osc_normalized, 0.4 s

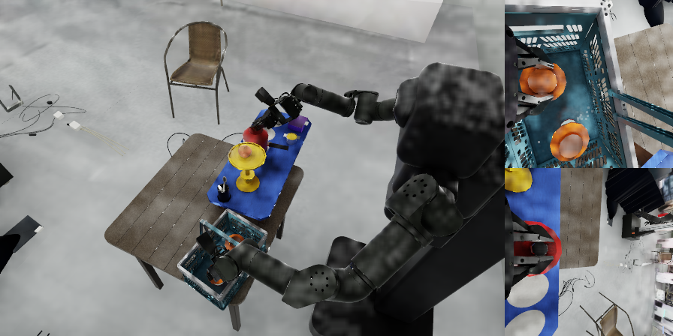R 632 -215 283, 72 1 -69, 2 -100 1, 25. L 533 386 89, 34 -16 -93, -42 -91 0, 47. Camera 228 750 1192, 26 -60 -75, -92 -39 0

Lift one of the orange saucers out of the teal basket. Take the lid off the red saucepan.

[0.000, 0.000, 0.046, 0.001, -0.002, -0.001, 1.00, 0.003, -0.002, 0.031, 0.000, 0.000, 0.000, 0.99]
